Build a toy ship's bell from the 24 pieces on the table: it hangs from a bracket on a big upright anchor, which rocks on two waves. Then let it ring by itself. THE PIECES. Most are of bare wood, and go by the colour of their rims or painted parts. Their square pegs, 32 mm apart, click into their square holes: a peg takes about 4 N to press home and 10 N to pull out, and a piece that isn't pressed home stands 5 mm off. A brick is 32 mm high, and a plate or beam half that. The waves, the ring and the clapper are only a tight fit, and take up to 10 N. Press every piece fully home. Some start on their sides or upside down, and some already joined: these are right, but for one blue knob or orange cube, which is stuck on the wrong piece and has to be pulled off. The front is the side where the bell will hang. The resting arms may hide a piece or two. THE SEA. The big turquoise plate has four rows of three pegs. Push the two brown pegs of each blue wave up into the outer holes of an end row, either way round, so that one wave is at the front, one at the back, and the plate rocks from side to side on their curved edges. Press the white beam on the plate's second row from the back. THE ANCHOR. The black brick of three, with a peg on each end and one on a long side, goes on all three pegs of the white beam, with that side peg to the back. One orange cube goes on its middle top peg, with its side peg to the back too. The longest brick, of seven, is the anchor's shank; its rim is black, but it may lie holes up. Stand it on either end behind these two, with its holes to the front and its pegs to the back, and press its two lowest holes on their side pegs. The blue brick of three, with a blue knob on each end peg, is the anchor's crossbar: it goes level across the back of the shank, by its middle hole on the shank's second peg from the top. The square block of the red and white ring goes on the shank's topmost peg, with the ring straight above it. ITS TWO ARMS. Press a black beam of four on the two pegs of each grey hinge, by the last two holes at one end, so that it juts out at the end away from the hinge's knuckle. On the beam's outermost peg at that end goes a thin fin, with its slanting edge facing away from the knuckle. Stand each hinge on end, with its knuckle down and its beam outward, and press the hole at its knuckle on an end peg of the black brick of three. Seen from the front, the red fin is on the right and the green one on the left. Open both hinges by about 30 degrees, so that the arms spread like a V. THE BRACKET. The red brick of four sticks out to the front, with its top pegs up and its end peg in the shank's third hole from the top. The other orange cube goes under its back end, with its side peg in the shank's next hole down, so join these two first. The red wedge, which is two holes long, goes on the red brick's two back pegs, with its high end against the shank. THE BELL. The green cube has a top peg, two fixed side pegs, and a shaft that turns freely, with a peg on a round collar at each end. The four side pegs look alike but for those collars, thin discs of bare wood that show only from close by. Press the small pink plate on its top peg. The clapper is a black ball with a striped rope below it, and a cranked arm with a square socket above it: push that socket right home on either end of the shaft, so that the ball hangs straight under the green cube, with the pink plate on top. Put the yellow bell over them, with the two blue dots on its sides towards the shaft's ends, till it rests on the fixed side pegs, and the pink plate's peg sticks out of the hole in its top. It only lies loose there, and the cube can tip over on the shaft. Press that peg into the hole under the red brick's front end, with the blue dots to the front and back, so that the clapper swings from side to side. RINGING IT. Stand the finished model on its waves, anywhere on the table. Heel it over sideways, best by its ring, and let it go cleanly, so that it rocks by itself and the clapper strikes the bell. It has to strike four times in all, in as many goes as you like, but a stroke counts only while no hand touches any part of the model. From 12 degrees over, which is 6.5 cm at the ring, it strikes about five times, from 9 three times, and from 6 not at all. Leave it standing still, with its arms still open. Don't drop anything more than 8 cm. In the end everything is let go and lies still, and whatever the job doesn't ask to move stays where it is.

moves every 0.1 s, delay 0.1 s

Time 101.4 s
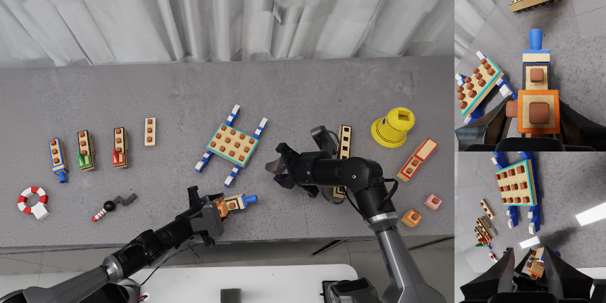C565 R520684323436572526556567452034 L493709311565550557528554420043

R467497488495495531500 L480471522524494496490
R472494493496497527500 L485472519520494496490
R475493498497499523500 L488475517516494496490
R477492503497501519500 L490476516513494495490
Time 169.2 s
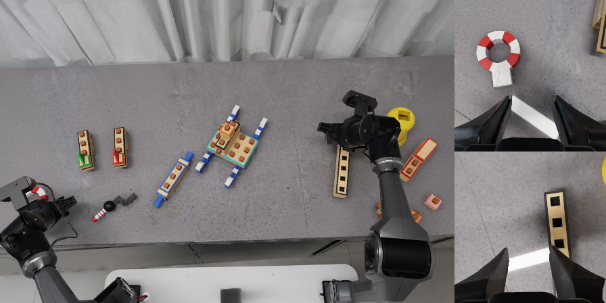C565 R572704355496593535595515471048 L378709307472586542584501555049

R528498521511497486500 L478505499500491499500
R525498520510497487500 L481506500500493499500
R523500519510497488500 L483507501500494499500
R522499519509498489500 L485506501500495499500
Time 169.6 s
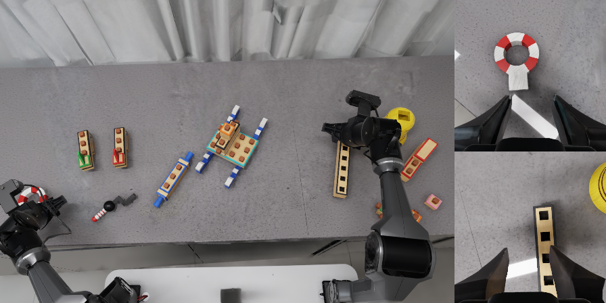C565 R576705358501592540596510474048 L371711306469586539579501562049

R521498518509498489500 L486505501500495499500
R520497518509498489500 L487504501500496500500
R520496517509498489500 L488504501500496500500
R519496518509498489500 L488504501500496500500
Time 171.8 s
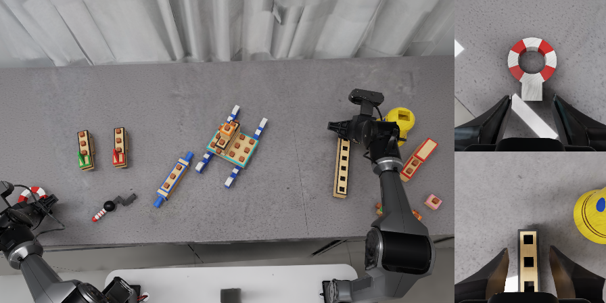C565 R583707364511586549598500478048 L365713307466587537573500568049

R501515508 L498511503
R501515507 L499511502
R502514506 L500512502
R501513505 L501511502
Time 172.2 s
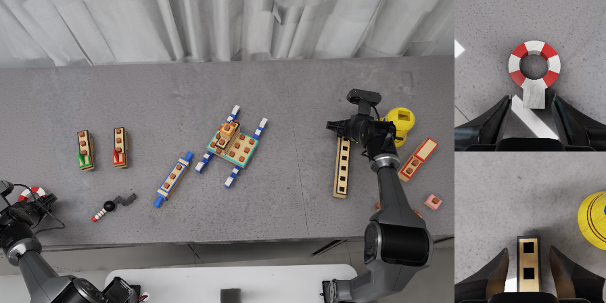C565 R584711367511586549598500478048 L363716308465586537573500568049

R501509503 L502509501
R501508503 L501509501
R501508503 L501509502
R501509503 L501510503
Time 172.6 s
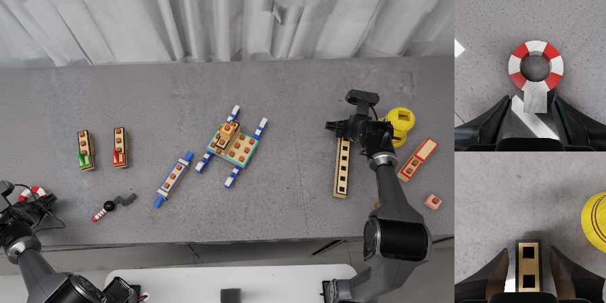C565 R584714368511586549598500478048 L362718308465586536573500569049

R501508503 L502508502
R501506502 L503507502
R501504501 L504505501
R501503500 L505504500
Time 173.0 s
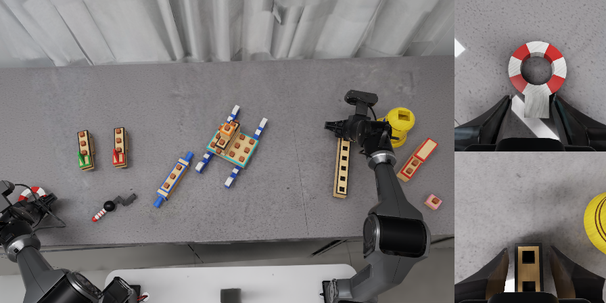C565 R584716369510587549598500478048 L361719309465586536572501569049

L506504500
L506504500
R500502499500501500460 L505502501500501500460
R500501499500501500460 L503500501501501500460
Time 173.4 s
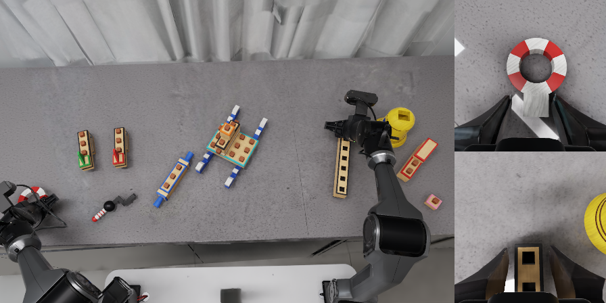C565 R584716369511586549598500479041 L361721309466587536573500569042

R500501499500500500465 L501499501501500500465
R500501499500500500469 L501499500500500500470
R500501499500500500469 L500499499500500500470
R500501499500500500469 L500499499500499500470
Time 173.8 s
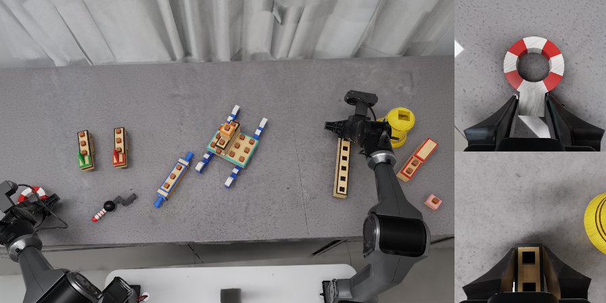C565 R584716369511586549598500478031 L362721309466587536573500568031

hold
hold
hold
hold
R498489499499501501490 L503488500
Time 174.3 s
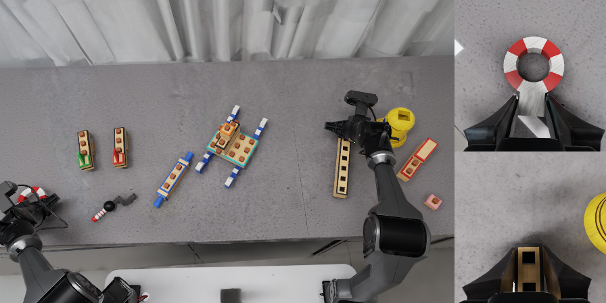C565 R584716369511586549598500478031 L362721309466587536573500569031

R497477498 L505476500500500498490
R486472492497502507490 L518472501501499492490
R475469489497502512490 L529473502501499487490
R477474491499502510490 L525484502501498489490
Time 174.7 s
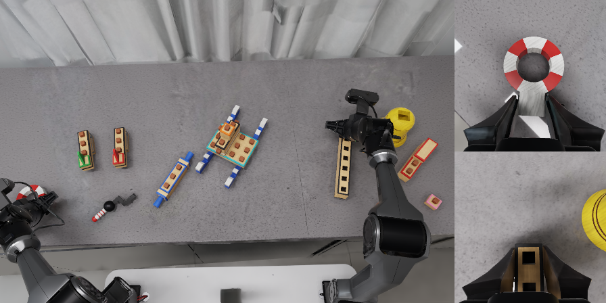C565 R583713368509588546597501478031 L365715309469588536573497569031

R470479490499502513490 L530489503501498486490
R466482488498503515490 L536491503502498484490
R466483487497503515490 L537491504502498483490
R461482485496503517490 L540490504502498482490
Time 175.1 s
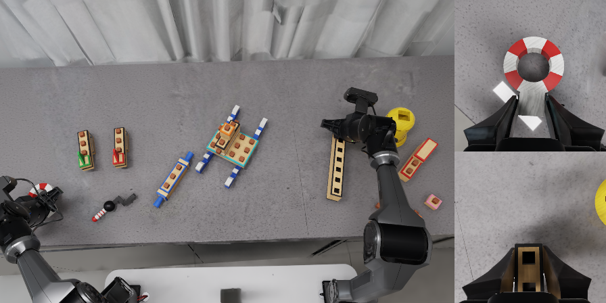C565 R576709364500591542596512475031 L375711309481591536570487570031

R458482484495503518490 L543490504502498480490
R461483485496503517490 L541491504502498482490
R460483485495503518490 L544490504502498481490
R458483483495503519490 L546490504502498480490
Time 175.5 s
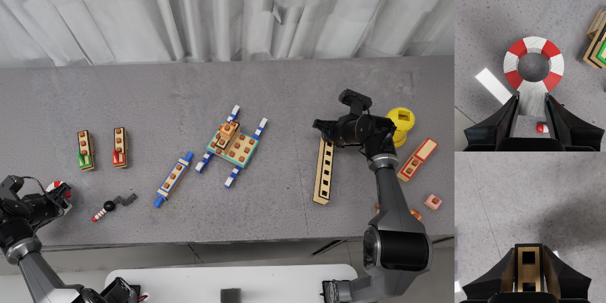C565 R566706359488592538592524470031 L386707310495592538565474572031

R460484483495502518490 L544490504502499481490
R459485482494502518490 L546490504503498481490
R458487481493502519490 L549489504504497481490
R457488480492502519490 L552489504504496481490
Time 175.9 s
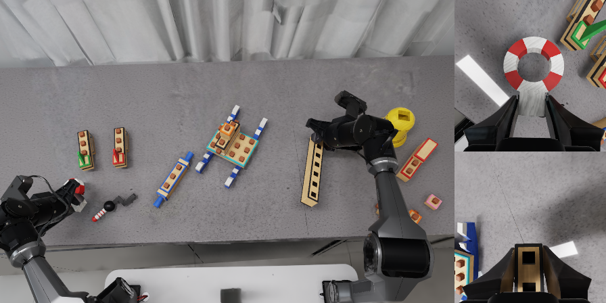C565 R557703355476591535587536466031 L398704311507591542558463572031

R456487479492502520490 L555491503504496479490
R455486478492501520490 L555493502503496478490
R455486478492501520490 L554493502503496478490
R453486477492501521490 L554492502502497477490
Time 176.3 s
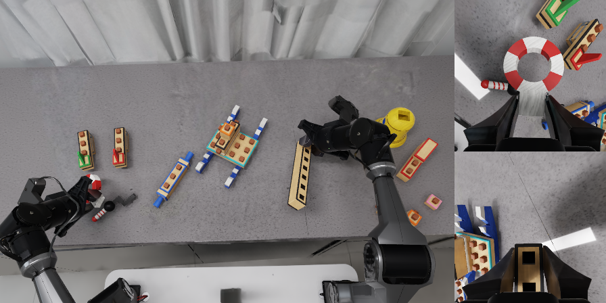C565 R547701350464588531579546460031 L412700312517586548548450572031

R451485476491501522490 L554491502501498475490
R455486478491501521490 L548492502500499477490
R453484477491501522490 L549491502499500476490
R450483475490501524490 L552490501499501474490
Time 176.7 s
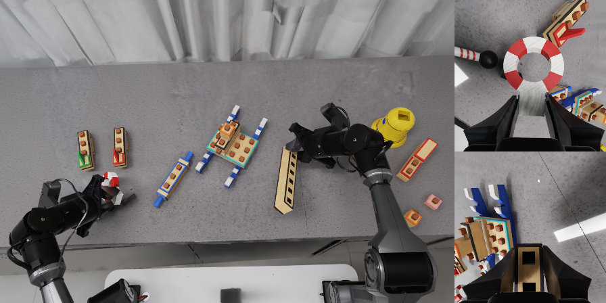C565 R537698344451583527570555455031 L425696313529580553535440572031

R455484478491500521490 L545492501499501476490
R454482479491500522490 L544491501498502475490
R452481478491501523490 L545489502498503474490
R457482480492501521490 L540490502497503477490
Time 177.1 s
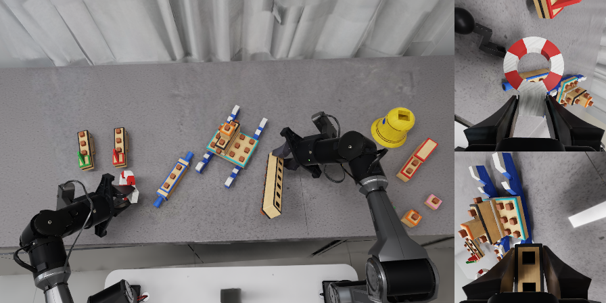C565 R526696338439576523559562449031 L436694314543572554523433571031

R455480479491501522490 L542488501497504476490
R452478478491501524490 L543487501497505474490
R457480480491500522490 L538488502497505476490
R455478479491500523490 L541486502497505475490
